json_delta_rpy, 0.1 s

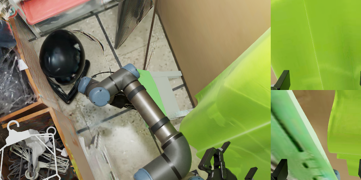R 420 -121 295, -57 -68 -46, -29 -35 89, 88. L 128 -240 942, 43 -84 -33, -90 -41 -15, 88. Camera 207 18 1808, 20 -9 -98, -39 -92 0

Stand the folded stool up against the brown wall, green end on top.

{"right": {"position": {"x": -0.1, "y": -2.4, "z": 2.8}}}
